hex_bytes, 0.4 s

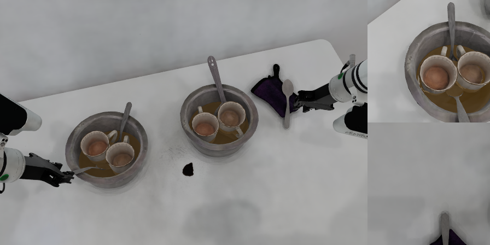R 284 691 409, -23 94 26, -97 -25 5, 21. L -251 654 232, 26 93 26, 84 -8 -54, 28. Camera 801, 0 88 47, 100 0 0

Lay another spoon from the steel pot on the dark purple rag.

800800800800800800AC68058009507F780A7FD96F
